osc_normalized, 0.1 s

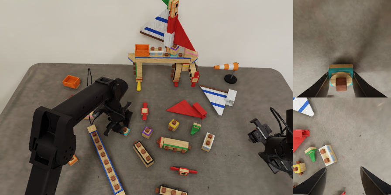R 274 -320 182, 48 2 -87, -74 -53 -42, 44. L 420 100 16, -11 -22 -97, 88 -47 1, 31. Camera 6 11 716, 65 0 -76, 2 -100 1

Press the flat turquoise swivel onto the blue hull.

[0.000, 0.000, 0.000, 0.000, 0.000, 0.000, -0.02, 0.000, 0.000, 0.000, 0.000, 0.000, 0.000, 1.00]
